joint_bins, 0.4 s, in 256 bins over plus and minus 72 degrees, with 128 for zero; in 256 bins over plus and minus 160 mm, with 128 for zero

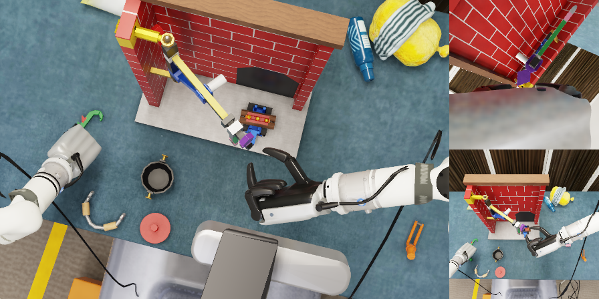R joints 52 -67 79 -71 147 86 -5, 361 -37 390, 72 66 -19, -62 50 -60, 32, tips -13 73 129, -12 128 135, -17 90 80, -35 89 75, -54 94 72. L joints -34 -62 -11 -108 -155 -35 -96, 321 346 48, -32 13 -94, 87 -35 -34, 31, tips 20 69 130, 23 122 136, 24 86 78, 40 87 71, 58 93 65. Camera 195 -17 1360, 17 4 -98, 21 -98 0

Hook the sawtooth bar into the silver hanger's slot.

128 128 128 128 128 128 128 97 128 128 128 128 128 128 128 128 128 128 128 128 128 128 128 131 124 128 131 132 128 128 90 128 128 128 128 128 128 128 128 128 128 128 128 128 128 128
